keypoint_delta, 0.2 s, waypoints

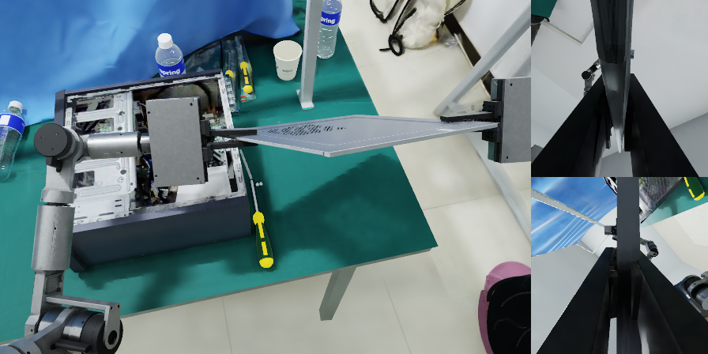R 318 618 491, -100 0 -8, 6 70 -71, 8. L -27 618 463, 100 0 8, -6 -70 71, 8. Camera 916, 0 85 53, 100 0 0

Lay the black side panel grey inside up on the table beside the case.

R503501500501511498501491504 L503502501500510496499491501
